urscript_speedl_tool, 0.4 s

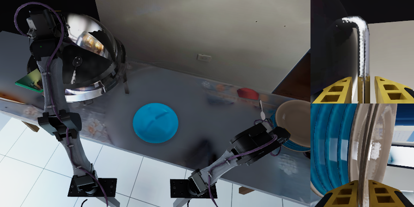R 651 833 398, 86 27 44, 24 -96 13, 7. L -381 446 713, -19 18 97, 5 -98 19, 22. Camera 941, 2 83 56, 100 -2 0

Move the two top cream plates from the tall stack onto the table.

speedl(in_tool([0.000, 0.012, -0.003, 0.00, 0.00, 0.00]), a=5) # right
rq_move(255) # right
speedl(in_tool([-0.003, -0.002, -0.052, 0.05, -0.01, 0.02]), a=5) # left
rq_move(198) # left
